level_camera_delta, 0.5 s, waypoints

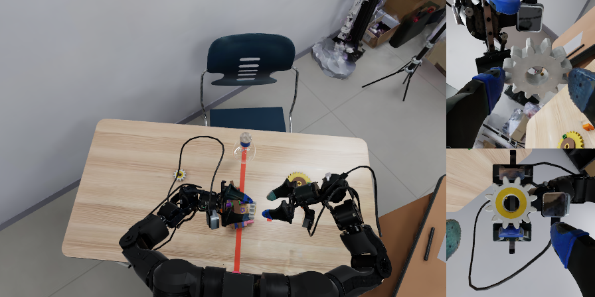R 136 913 260, -84 54 -10, -27 -57 -78, 73. L 90 938 256, 96 -18 -22, 1 80 -59, 52. Camera 1249, 1 90 44, 100 -1 0

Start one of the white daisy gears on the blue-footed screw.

R469519495499499502501 L500500500500500500459
